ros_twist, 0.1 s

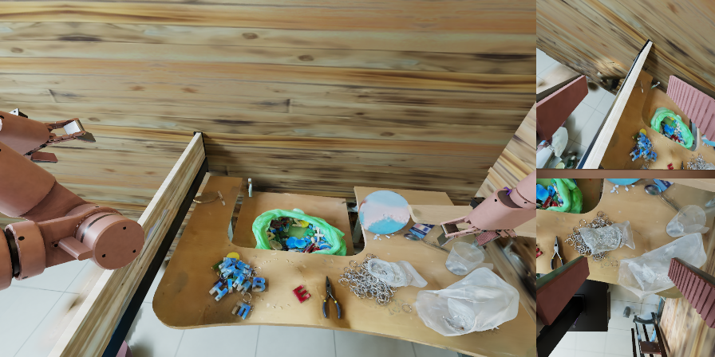R 431 -446 265, 27 -1 -96, 0 -100 1, 81. L 527 407 462, 79 -1 -62, 28 -88 37, 81. Base. Camera 57 0 743, 79 -1 -61, -1 -100 0

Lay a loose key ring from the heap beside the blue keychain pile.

right_twist: {linear: {x: 0.000, y: 0.000, z: 0.000}, angular: {x: 0.00, y: 0.00, z: 0.00}}
right_gripper: {position: 0.081}
left_twist: {linear: {x: 0.000, y: 0.000, z: 0.000}, angular: {x: 0.00, y: 0.00, z: 0.00}}
left_gripper: {position: 0.081}
cmd_vel: {linear: {x: 0.051, y: -0.010}, angular: {z: 0.02}}
